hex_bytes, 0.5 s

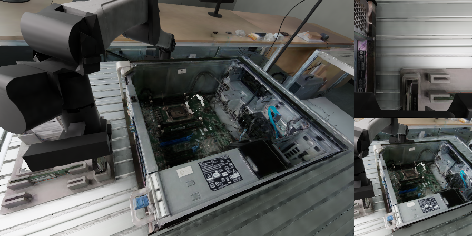R -142 350 176, 12 93 -35, -94 -1 -34, 36. Camera 410, 12 74 66, 99 -16 0

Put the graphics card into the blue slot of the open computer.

7FE8018057EF7FD808808
